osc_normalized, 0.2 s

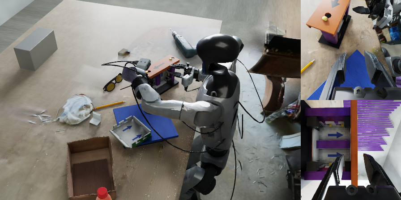R 258 -264 135, 100 10 -1, 1 -1 100, 37. L 300 -81 172, -23 -69 -69, -97 13 19, 31. Camera -112 938 1047, 28 -70 -66, -93 -38 0

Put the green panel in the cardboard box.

[-0.007, -0.003, 0.002, 0.000, 0.000, 0.000, 0.08, 0.013, 0.162, -0.049, 0.315, -0.157, -0.098, 0.34]
